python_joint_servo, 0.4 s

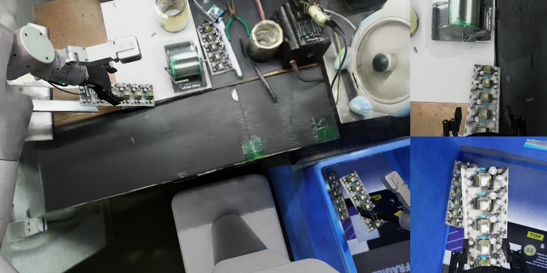R joints 36 86 -132 -92 79 -19 3, 30 -466 -140, 21 17 -96, 21 -97 -12, 52. L joints -82 39 81 -63 -11 24 -79, 543 204 138, 8 -29 -95, -100 -4 -7, 70. Camera 266 38 773, 14 -3 -99, -25 -97 0
right.servo_j([0.633, 1.503, -2.298, -1.601, 1.387, -0.329, 0.048])
right.gripper.move(0.052)
left.servo_j([-1.428, 0.680, 1.420, -1.098, -0.193, 0.422, -1.377])
left.gripper.move(0.070)

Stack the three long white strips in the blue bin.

right.servo_j([0.460, 1.247, -2.243, -1.404, 1.596, -0.418, -0.015])
right.gripper.move(0.011)
left.servo_j([-1.590, 0.550, 1.737, -0.941, -0.352, 0.275, -1.388])
